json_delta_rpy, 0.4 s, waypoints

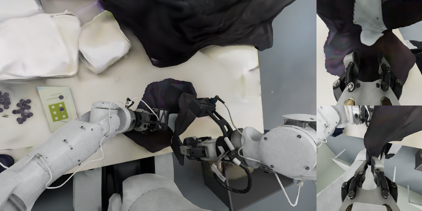R 187 -36 275, -19 40 -90, 7 -90 -42, 9. L 243 -44 36, -8 -87 -49, -100 9 -1, 50. Camera 309 192 717, -1 -33 -94, 0 -94 33

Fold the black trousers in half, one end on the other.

{"right": {"position": {"x": 1.7, "y": -2.0, "z": -1.8}, "rotation": {"roll": -0.4, "pitch": -0.1, "yaw": -0.2}, "grip": 0.00}, "left": {"position": {"x": -1.1, "y": 1.1, "z": -2.1}, "rotation": {"roll": 0.5, "pitch": 0.1, "yaw": 0.0}, "grip": 0.42}}
